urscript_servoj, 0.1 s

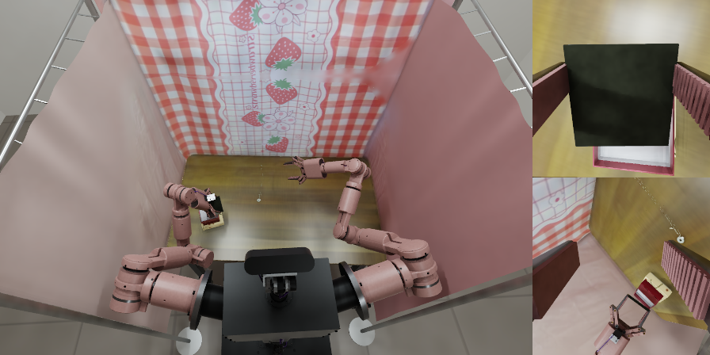R joints -53 108 130 -93 27 102 49, 542 -92 209, 36 72 -59, -65 -26 -71, 64. L joints -118 -113 91 -120 -3 125 54, 431 246 115, 25 -36 -90, -96 -23 -17, 74. Camera -191 27 1330, 53 -1 -85, -5 -100 -1
servoj([-0.9333, 1.8901, 2.2639, -1.6186, 0.4634, 1.7787, 0.8498]) # right
rq_move(54) # right
servoj([-2.0624, -1.9730, 1.5896, -2.1028, -0.0542, 2.1745, 0.9378]) # left
rq_move(24) # left

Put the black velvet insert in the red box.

servoj([-0.9351, 1.8948, 2.2577, -1.6221, 0.4603, 1.7749, 0.8490]) # right
rq_move(51) # right
rq_move(36) # left
